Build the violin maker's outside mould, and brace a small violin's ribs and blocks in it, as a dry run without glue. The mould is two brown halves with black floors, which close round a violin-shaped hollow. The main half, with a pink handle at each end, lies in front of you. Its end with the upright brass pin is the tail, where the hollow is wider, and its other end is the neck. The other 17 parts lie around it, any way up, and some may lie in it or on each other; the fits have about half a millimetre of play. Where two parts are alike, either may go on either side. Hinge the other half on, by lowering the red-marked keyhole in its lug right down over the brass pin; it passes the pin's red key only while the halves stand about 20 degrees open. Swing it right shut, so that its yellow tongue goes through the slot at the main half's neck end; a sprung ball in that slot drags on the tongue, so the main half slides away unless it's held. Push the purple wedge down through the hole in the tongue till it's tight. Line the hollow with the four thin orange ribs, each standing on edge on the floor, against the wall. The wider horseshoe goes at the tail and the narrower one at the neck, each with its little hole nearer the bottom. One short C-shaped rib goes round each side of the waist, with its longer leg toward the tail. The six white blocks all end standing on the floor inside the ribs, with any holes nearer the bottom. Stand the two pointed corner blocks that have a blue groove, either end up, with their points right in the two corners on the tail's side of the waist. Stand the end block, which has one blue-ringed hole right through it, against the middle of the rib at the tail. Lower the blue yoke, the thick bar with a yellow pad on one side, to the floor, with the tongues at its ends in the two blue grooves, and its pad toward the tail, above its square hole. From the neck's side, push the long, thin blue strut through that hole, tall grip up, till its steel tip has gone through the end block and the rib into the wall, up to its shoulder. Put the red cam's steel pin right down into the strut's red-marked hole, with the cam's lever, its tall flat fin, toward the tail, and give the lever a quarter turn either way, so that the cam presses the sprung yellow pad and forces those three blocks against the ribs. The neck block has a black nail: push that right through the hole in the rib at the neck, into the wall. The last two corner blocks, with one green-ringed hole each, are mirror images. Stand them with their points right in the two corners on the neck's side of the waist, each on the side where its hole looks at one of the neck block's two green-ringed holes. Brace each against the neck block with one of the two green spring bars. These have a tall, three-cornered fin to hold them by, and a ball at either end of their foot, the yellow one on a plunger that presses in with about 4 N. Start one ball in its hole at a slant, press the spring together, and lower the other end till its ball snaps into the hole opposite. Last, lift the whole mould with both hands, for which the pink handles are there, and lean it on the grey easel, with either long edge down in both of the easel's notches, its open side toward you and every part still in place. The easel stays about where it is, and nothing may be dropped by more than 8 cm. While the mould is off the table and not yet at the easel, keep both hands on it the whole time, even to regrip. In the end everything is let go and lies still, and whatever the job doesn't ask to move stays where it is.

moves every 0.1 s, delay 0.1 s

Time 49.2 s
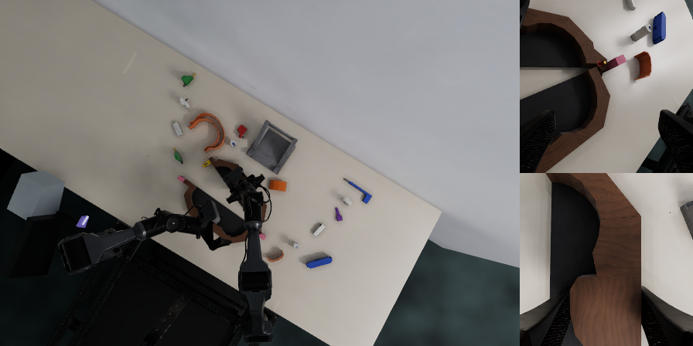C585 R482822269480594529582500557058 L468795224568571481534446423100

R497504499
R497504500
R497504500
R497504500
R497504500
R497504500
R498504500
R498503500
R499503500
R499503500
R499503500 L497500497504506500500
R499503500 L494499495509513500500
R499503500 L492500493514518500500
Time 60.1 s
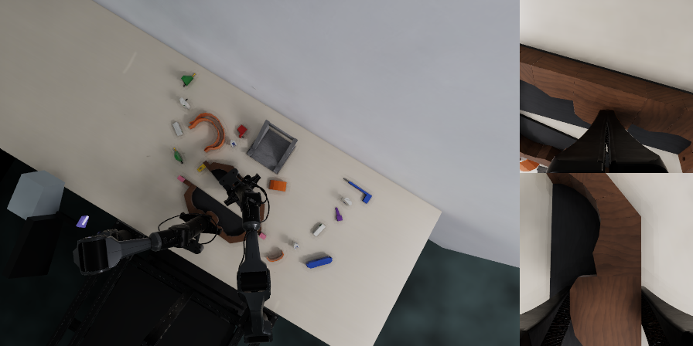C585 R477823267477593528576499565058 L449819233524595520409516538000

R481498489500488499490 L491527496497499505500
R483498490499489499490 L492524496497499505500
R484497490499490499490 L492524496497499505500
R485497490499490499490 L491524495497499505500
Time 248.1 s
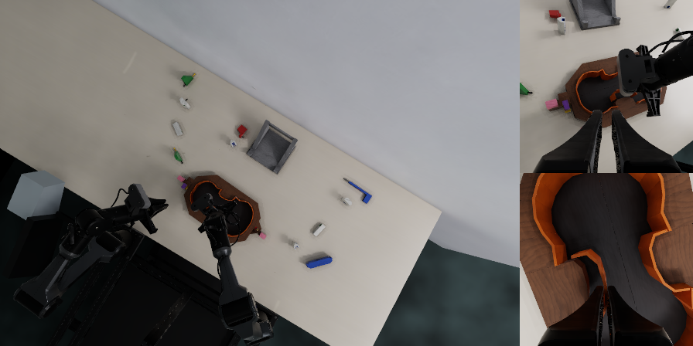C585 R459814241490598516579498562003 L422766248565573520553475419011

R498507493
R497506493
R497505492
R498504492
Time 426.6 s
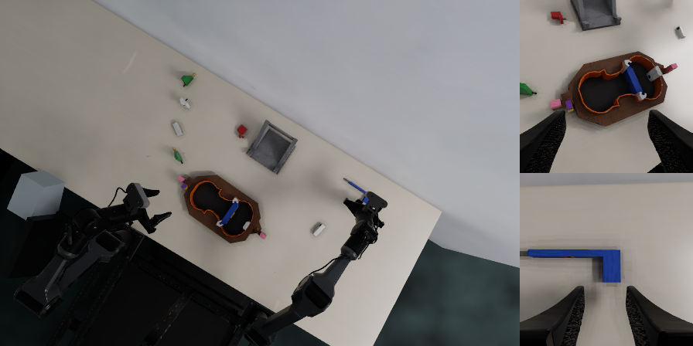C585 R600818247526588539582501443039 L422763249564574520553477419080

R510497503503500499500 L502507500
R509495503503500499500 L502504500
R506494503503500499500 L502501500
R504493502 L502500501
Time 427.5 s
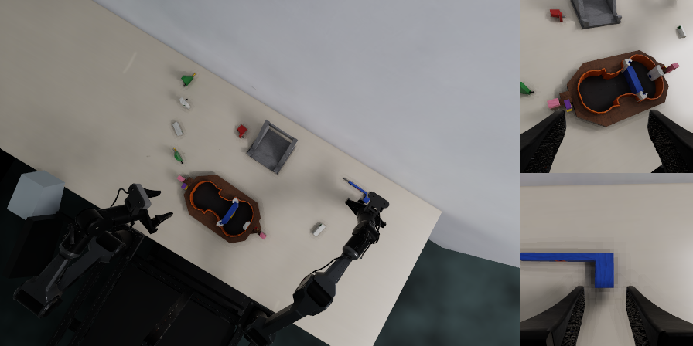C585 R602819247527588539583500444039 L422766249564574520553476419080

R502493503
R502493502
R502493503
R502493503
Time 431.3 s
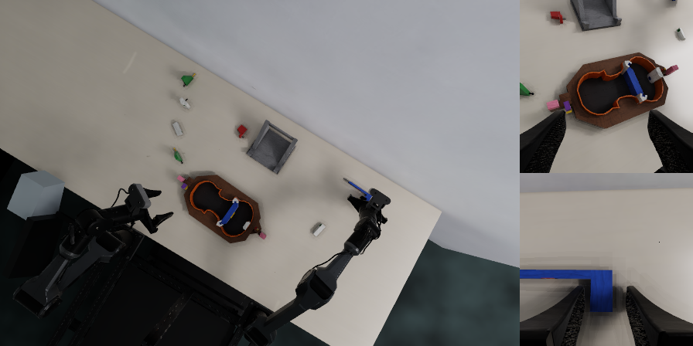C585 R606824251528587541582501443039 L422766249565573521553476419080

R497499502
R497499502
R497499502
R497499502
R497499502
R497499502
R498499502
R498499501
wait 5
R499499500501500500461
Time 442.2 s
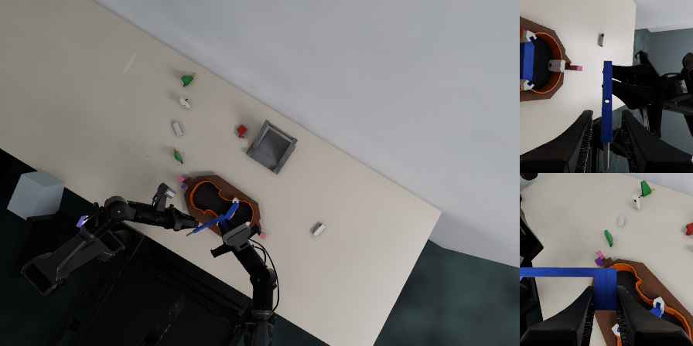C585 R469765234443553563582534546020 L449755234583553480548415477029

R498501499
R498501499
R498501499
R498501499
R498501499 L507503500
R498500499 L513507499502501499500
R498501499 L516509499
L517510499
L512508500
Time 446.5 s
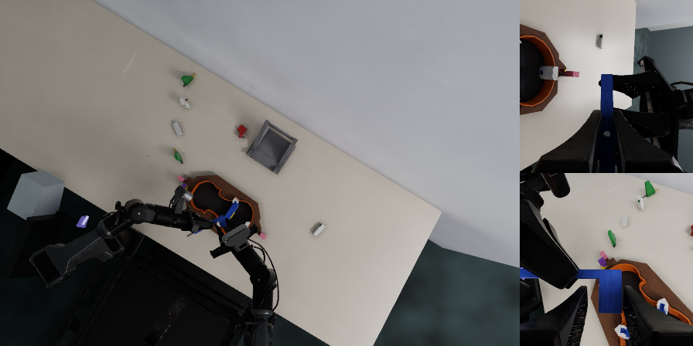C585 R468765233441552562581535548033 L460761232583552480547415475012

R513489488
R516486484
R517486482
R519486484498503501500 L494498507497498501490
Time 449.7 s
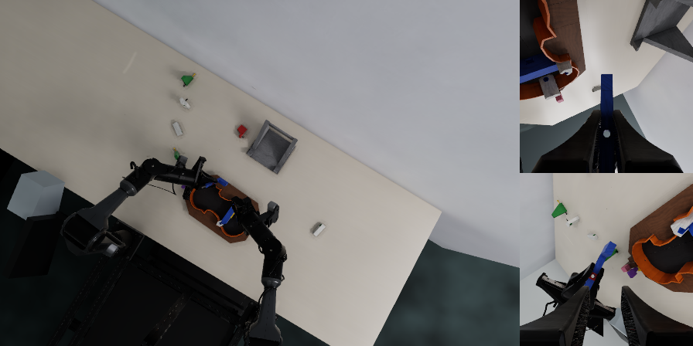C585 R477776249444555561496573432029 L459786266581557486544457579012

R497514517487516514500 L504501502
R497514516488515513500 L504502502
R497512515489514511500 L504502502
R498510513491511509500 L504502502
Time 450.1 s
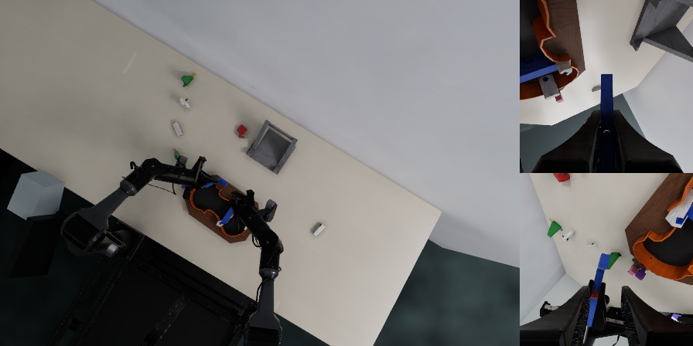C585 R475783254445557561473557423029 L459786266581556486543457579012

R499507511493509507500 L504502502
R499505509495508506500 L504502502
R499504508496507505500 L503501502
R499504508497506504500 L502500501
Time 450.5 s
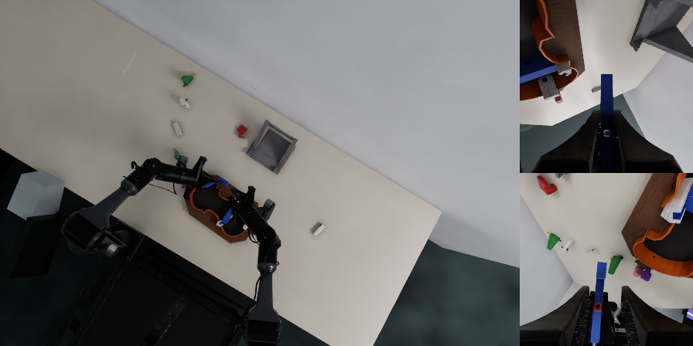C585 R474786256446558561462548421029 L460787267581557486543457579012

R499504508497506504500
R499504508497506503500
R500501506498504502500
R502499505499503501500
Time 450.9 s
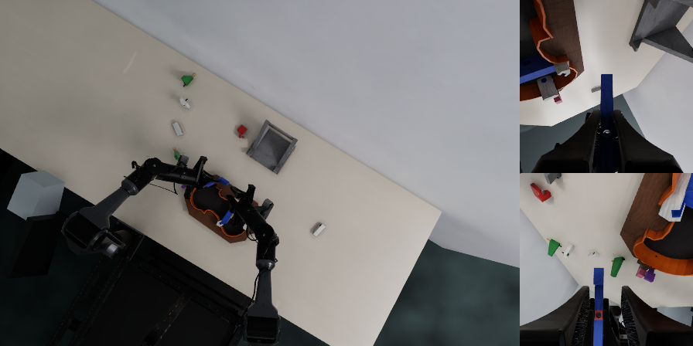C585 R473788258446558561456543421029 L460787267581557486543457579012

R502497504
R502497503
R502498502
R502498502
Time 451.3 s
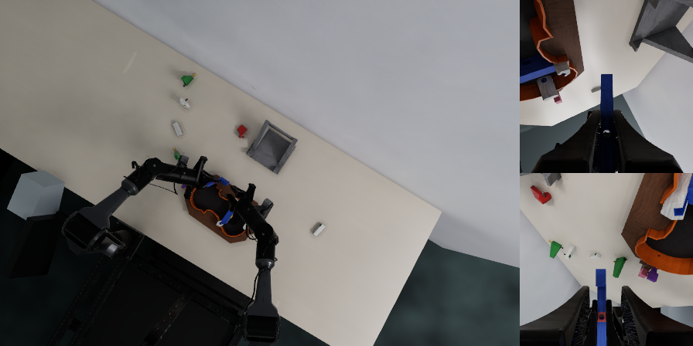C585 R472788258447558561455542421029 L460787267581557486543457579012

R503498502
R503498502
R502498502
R502498502
R502498502
R502498502
R503498502
R502498502
R502498502
R502498502
R503498502
R502498502
R502498502
R502498502
R502498502
R502499502
R502499501
R502499501
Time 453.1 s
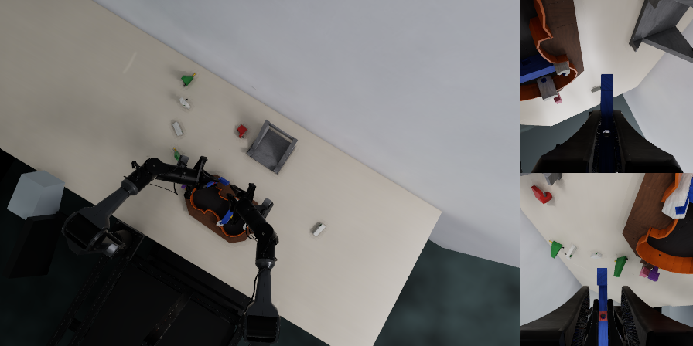C585 R473788259447558562454542421029 L460787267581557486543457579012

hold
R498503506
R494507511500499498500
R492510513
R491511513
R495507509
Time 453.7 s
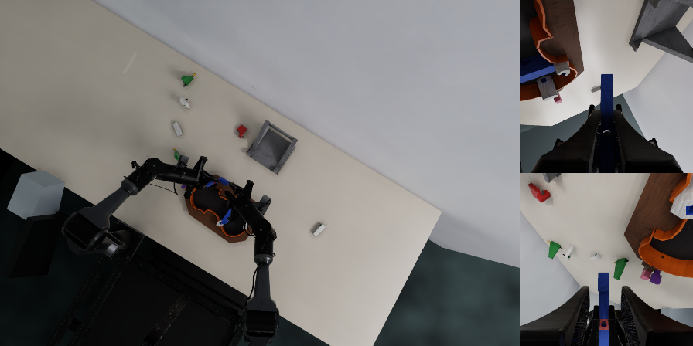C585 R470790262446559561456542421029 L460787267581557486543457579012

R496506508
R496504507
R496504507
R496503507
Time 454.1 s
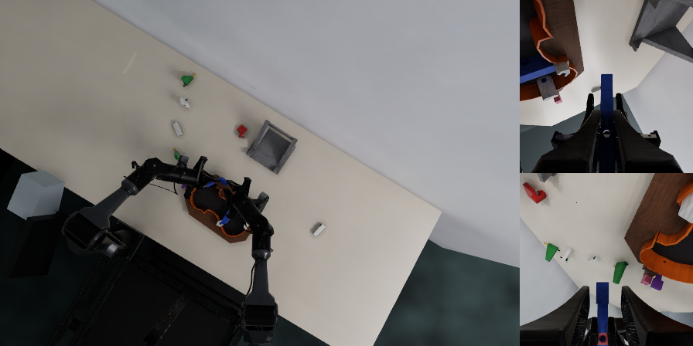C585 R469793264447559560456542420029 L460787267581557486543457579012

R496503507
R496502507
R496502506
R497502506
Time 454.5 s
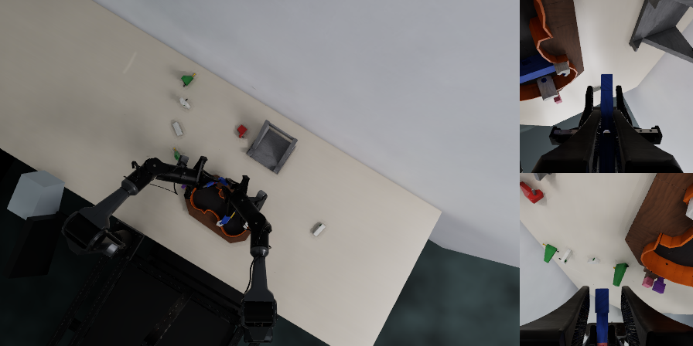C585 R467795265447560560456542420029 L460787267581557486543457579012

R498501505
R500499503
R500498502
R500498502
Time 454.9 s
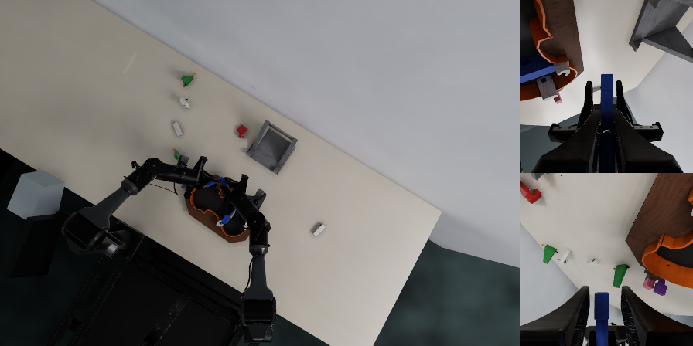C585 R467796266447560560456541420029 L460787267581557486543457579012

R500498502
R501498502
R501498502502500499471
R501498502502500499471
R500498501501500500485
R500499500501500500490
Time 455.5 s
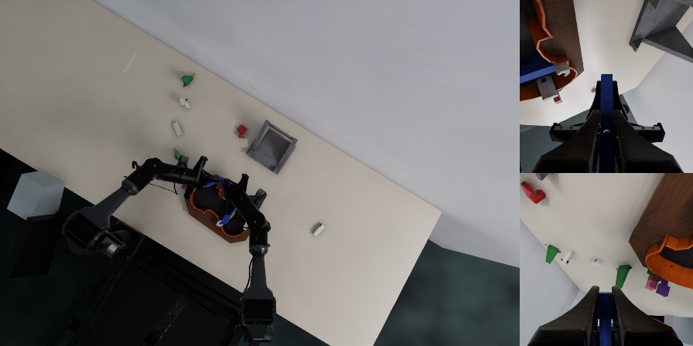C585 R467795267448559561456543421012 L460787267581557486543457579012

R500499500501500500490
R500499500501500500490
hold
hold
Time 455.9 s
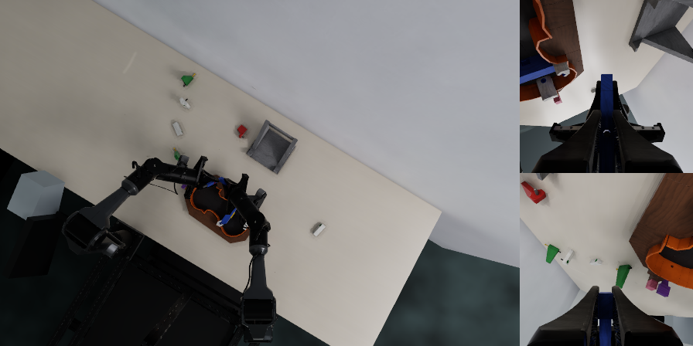C585 R467795267448559562456543421012 L460787267581557487543457579012

hold
hold
L499500500500500500515
L499500500500499500515
L500500500500500500512
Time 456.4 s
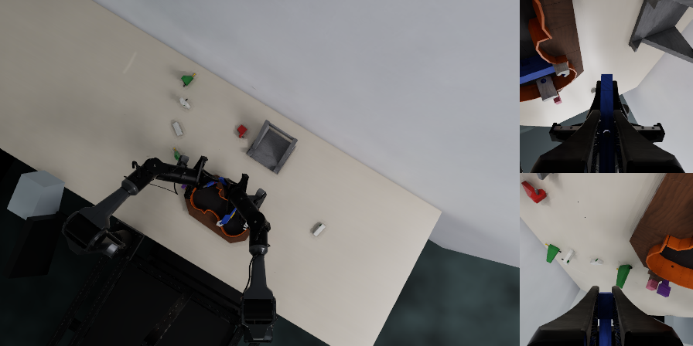C585 R467795267448559562456543421012 L460787267581557487543456579019

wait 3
L496498500
L493495501
L488492501
L484488500
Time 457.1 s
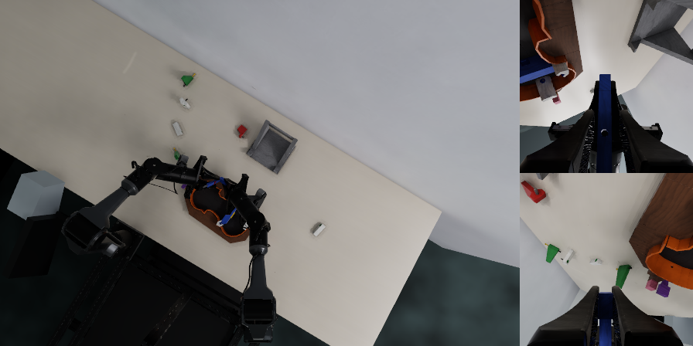C585 R467795267448559562456543421012 L460786268582556487542457579025

L479486499
L477485498
R496498499503494495490 L475494499495497502500
R492496498506489491490 L475504500491493505500
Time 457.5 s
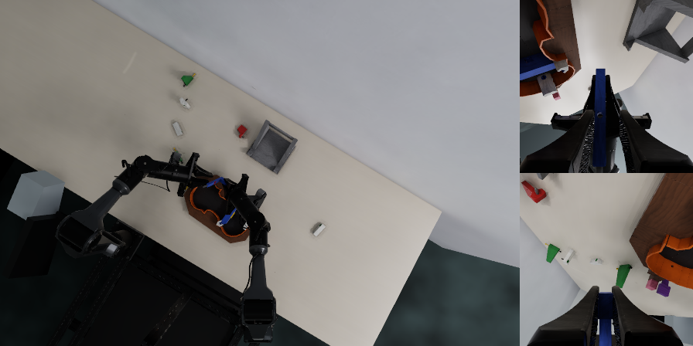C585 R467795267448559562456543421012 L454782269582556488541456580025

R488495497509484487490 L475514502487489507500
R485494497511481486490 L475519502484486508500
R484494498511480486490 L475521502484485508500
R484495498511480486490 L475521503484484508500
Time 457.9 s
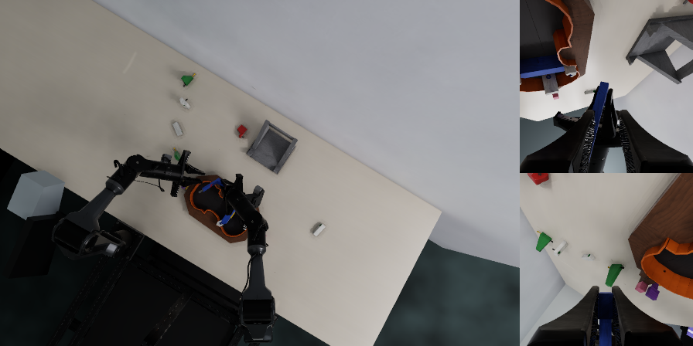C585 R464794266446560559473554420012 L447785271580559491532471590025

R484497498511480485490 L475522504484483508475
R484500497511480485490 L475522504484482508475
R485502497511480485490 L475522503485482508488
R486504497510480485490 L475522502485482508500
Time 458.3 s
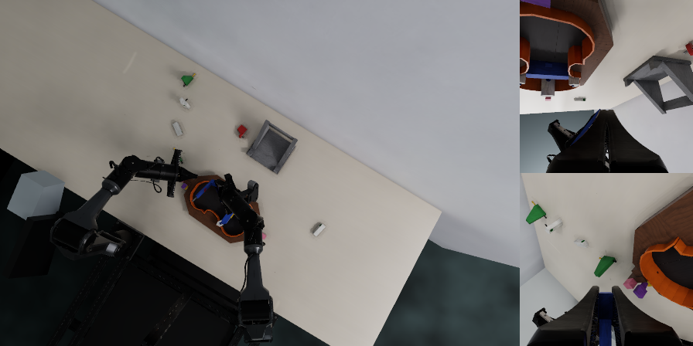C585 R460792266443561556494564424012 L441790272577563493518488598000

R486504498510480485490 L475523501485482508500
R486504498510479485490 L475523500485482508500
R487505497511479485490 L475523499485481507500
R488505497511480486490 L475523498485481507500
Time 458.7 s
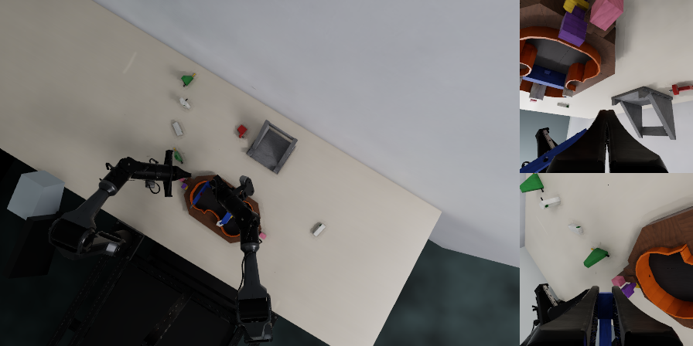C585 R456792265441563551522572435012 L433798273573569498495508600000

R488506497511480486490 L475524497485481507500
R488506497511480486490 L475523496485481507500
R488505497511480485490 L476525495485482507500
R489506497511480485490 L477526494486483506500
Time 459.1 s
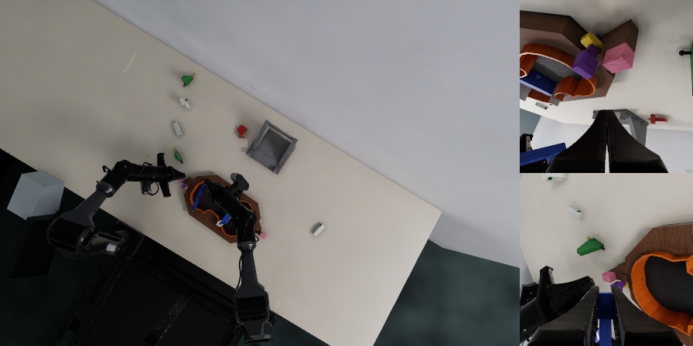C585 R453792264440566546544575450012 L426804273568573501474523594000

R490506498511480485490 L483519495491489505500
R490506498511480486490 L489513495494495503500
R491507498511480486490 L495508497497498502500
R490507497511480486490 L496506496
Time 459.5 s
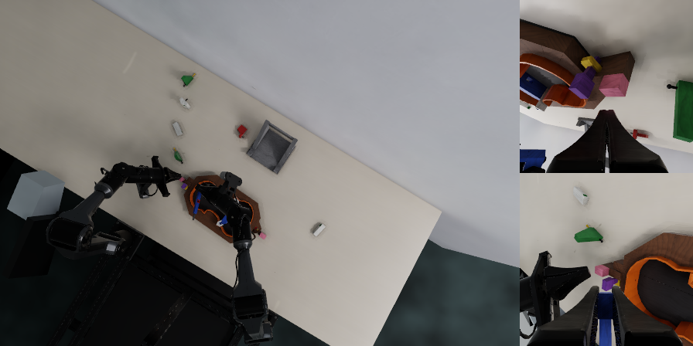C585 R449792264441569542562572470012 L422808272565576503462530588000

R491507498511480486490 L497506496
R491508498511480485490 L497506496
R492508498511480485490 L497506496
R492508498511480486490 L497506496
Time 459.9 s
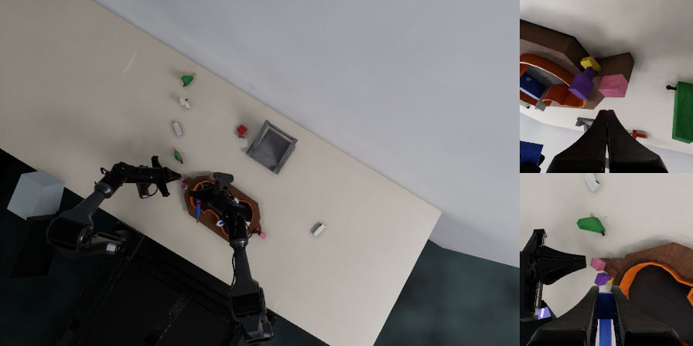C585 R446793263442572538576565492012 L422808272565576503462530587000

R493508498510479486490 L497506496
R493508499511479486490 L497505496
R493509498511479486490 L498503497
R493509498511480486490 L499502498
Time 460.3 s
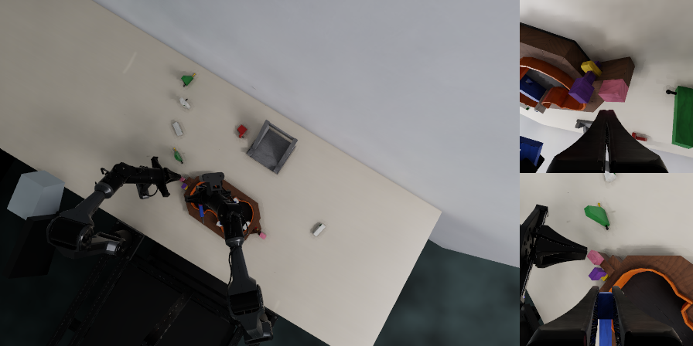C585 R444794262444576535583553516012 L421809272565576502461530587000

R493510499510480486490 L499501499
R494510499510480486490
R494511499511479486490
R495511499511479486490
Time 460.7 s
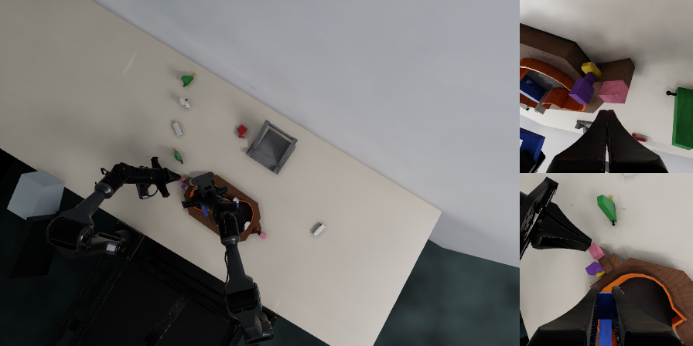C585 R442796262448579532583539539012 L421809272565576502461531587000

R495512500511479486490
R495512500510480486490
R495513500510480486490
R495514500510479487490
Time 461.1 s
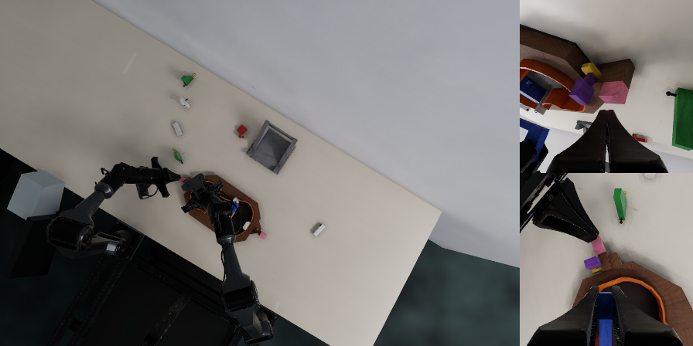C585 R440798261452582531577523560012 L421810272564577502461530587000

R496518500510479487490
R496522500510479486490
R498529501507484489490
R499532502505490493490
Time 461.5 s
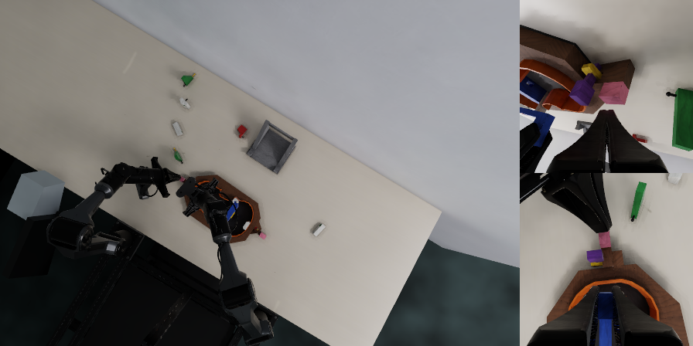C585 R438802261456585528563507577012 L421810271564577502461531587000

R501532503503494495490
R501529502502496497490
R500522502502497498490
R502518501
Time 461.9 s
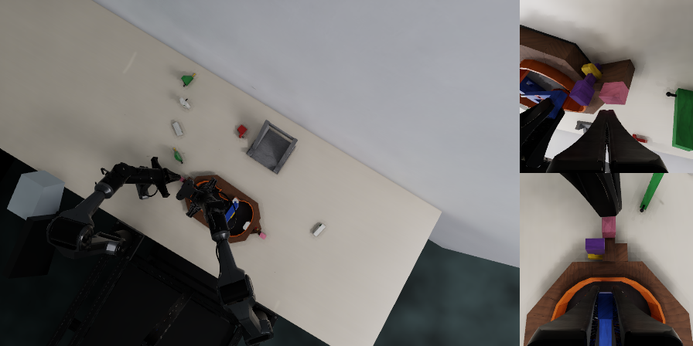C585 R438811260458586528557502582012 L421810271564577502461531587000

R503515501
R504514501
R504513501
R506513501
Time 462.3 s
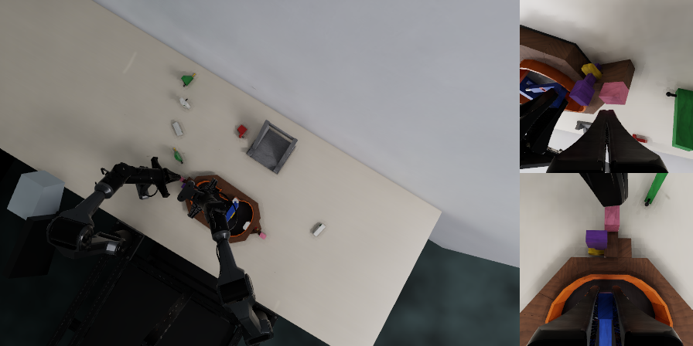C585 R438814260458586528556501583012 L421810271564577502461531587000

R507513501500501500490
R507511502
R506509503
R504506503
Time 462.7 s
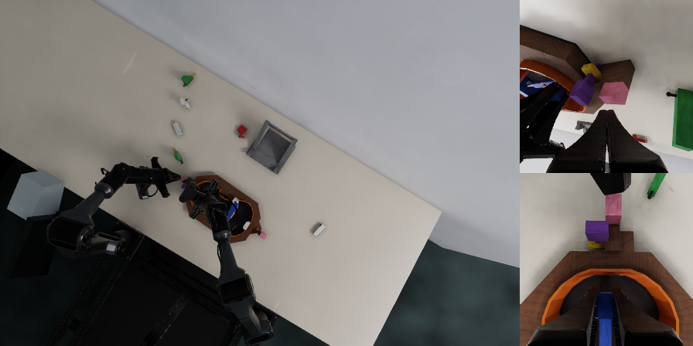C585 R439816259458586528556501583012 L421810271564577502461531587000

R504506503
R503506503
R503505503
R504505503
R504505503
R503505503
R503506503
R503505503
R503505503 L500503500
R503505503 L500508500
R503505503 L500509500
R503505503 L500510502
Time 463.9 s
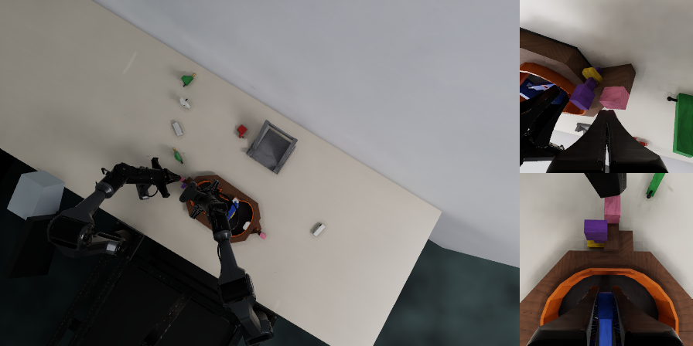C585 R439817259458586528556501583012 L421811271564577501461532587000

R503504503 L501511503
R502502502 L501509503
R501500502 L501509503
L500511503
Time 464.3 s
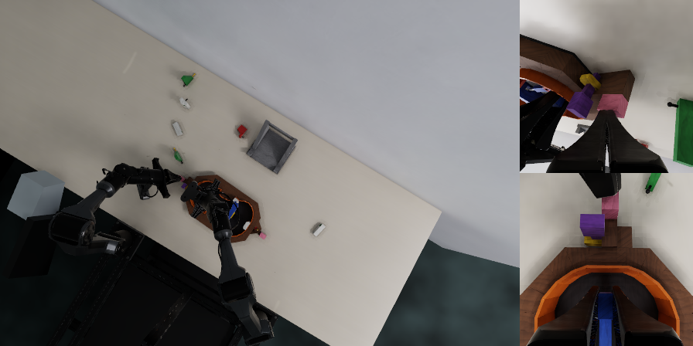C585 R440818260458586528557501582012 L421813271565576501462531587000

L500512502
L499513501
L498513500
L498514500499499503500
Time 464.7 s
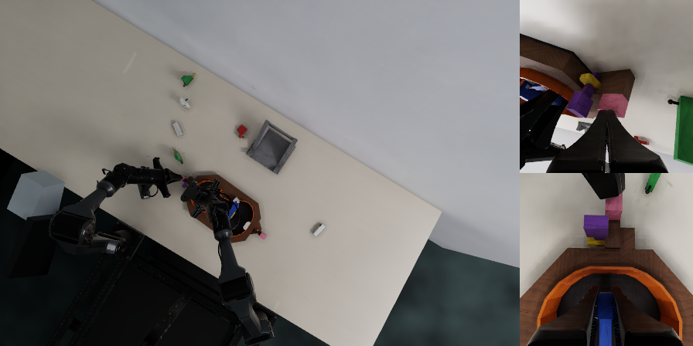C585 R440818260458586528557501582012 L421813271567575502463531588000

L498514500499499503500
L498514500499499503500
L498515499499499503500
L497515499499499503500
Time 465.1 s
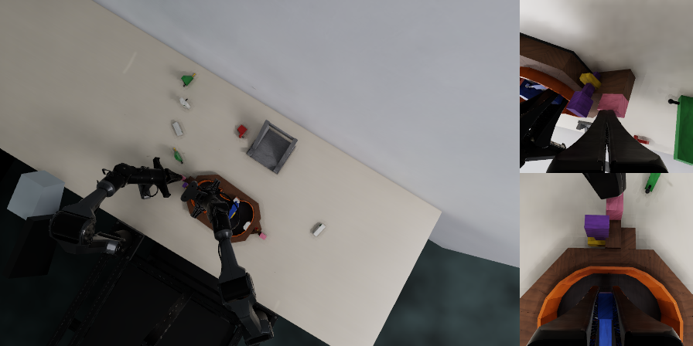C585 R440818260458586528557501582012 L422813272567574502463531588000

L497516499499499504500
L497516499498499504500
L496517499498499504500
L496517499499499504500
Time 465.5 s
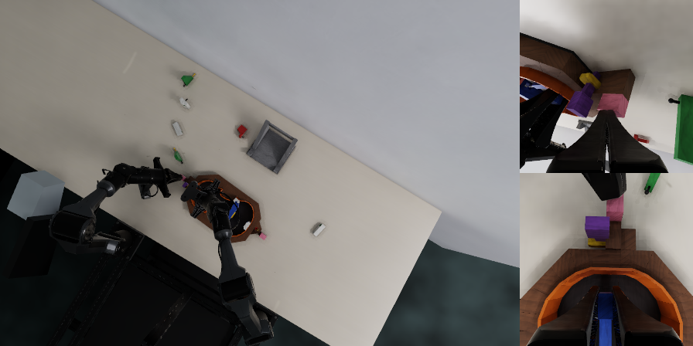C585 R440818260458586528557501582012 L422813272568574502463531588000

L497516499499499504500
L497516499499499504500
L496517499499499505500
L496517499499499505500
R502500501500501500490 L496518499498499505500
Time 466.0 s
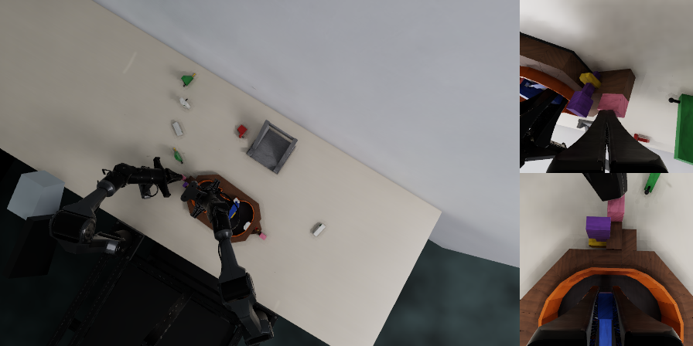C585 R440818260458586528557501582012 L422813272568573502464531588000

R504500501 L496518499498499505500
R505500502500503500490 L496518499499499505500
R505500501500503500490 L496517499499499504500
R503501500 L496517499499499505500
R502501499 L496517499499499505500
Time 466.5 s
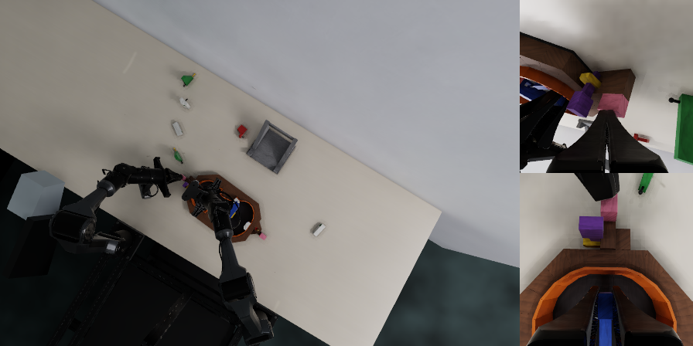C585 R441818261458586530558500582012 L422813272568573502464531588000

R502501498 L496518499499499505500
R502501497 L496518499499499505500
R502501497 L495518499499499505500
R501501497 L495518499499499505500
R501500498 L495518499499499505500
R501500498 L495518499499499505500
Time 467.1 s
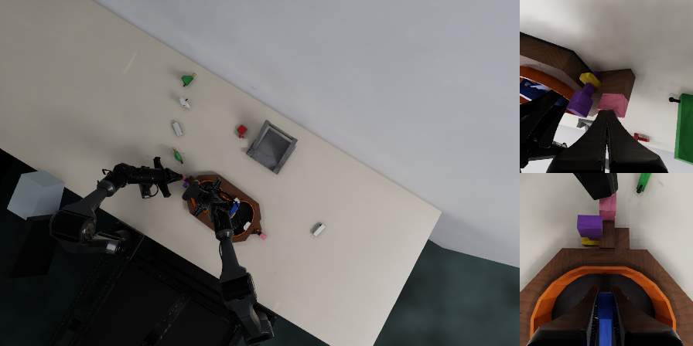C585 R441818261459586530558500581012 L422813272568573502464531588000

R501500498 L495519498499499505500
R501500498 L495519498498499505500
R501500498 L495519498498499505500
R501500498 L495519498498499505500
